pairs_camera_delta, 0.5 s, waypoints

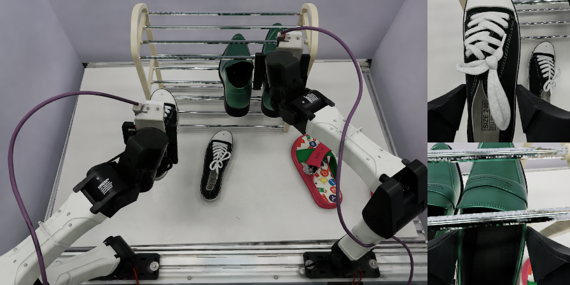R 176 -190 869, 11 -65 75, 99 6 -10, 81. L -141 -5 786, 3 -57 82, 100 4 -1, 61. Camera 952, -1 -50 -87

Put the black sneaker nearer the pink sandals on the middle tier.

R: position x=-14 y=+2 z=+15 rotation rx=+0.0 ry=-5.3 rz=-2.7 grip=-41 | L: position x=-1 y=+1 z=+1 rotation rx=+0.0 ry=-0.1 rz=-0.2 grip=-41
